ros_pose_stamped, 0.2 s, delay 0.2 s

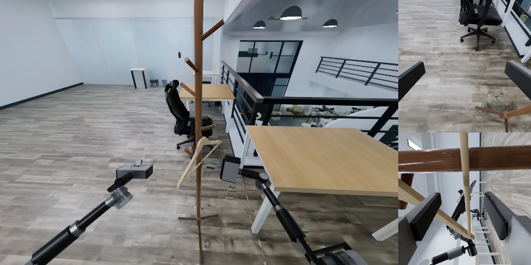R 687 -53 947, 26 96 3, -3 4 -100, 43. L 717 332 907, 87 0 -50, -1 -100 -1, 81. Base. Head 0 32. Camera 136 -1 1519, 84 1 -54, 1 -100 0
right_pose: {position: {x: 0.6865, y: -0.0532, z: 0.9472}, orientation: {x: -0.689, y: 0.106, z: -0.082, w: 0.712}}
right_gripper: {position: 0.0428}
left_pose: {position: {x: 0.7168, y: 0.3318, z: 0.9075}, orientation: {x: -0.865, y: 0.004, z: -0.501, w: 0.001}}
left_gripper: {position: 0.0814}
base: {forward: 0.0000, left: 0.0000, turn_left: 0.000}
head: {pan: 0.000, tilt: 0.559}

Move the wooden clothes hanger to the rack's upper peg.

right_pose: {position: {x: 0.6958, y: -0.0666, z: 0.9571}, orientation: {x: -0.756, y: 0.063, z: 0.007, w: 0.651}}
right_gripper: {position: 0.0419}
left_pose: {position: {x: 0.7168, y: 0.3319, z: 0.9075}, orientation: {x: -0.865, y: 0.005, z: -0.501, w: 0.001}}
left_gripper: {position: 0.0819}
head: {pan: 0.000, tilt: 0.560}
